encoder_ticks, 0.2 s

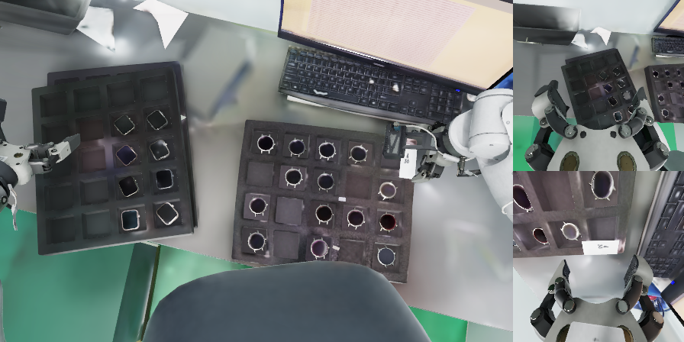R joints -48 -31 55 -89 -25 -57 82, 415 -367 97, 5 17 -98, 96 -27 1, 105. L joints 80 -54 -112 -125 36 -4 -76, 454 348 313, 78 -22 -58, -24 -97 4, 121. Camera 191 4 994, 24 -2 -97, -7 -100 0
1499,1699,2674,1033,1761,1400,2984,105,2961,1435,768,625,2460,2000,1178,121

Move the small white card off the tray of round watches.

1554,1714,2601,1047,1762,1397,2954,104,2961,1435,768,625,2460,2000,1178,121
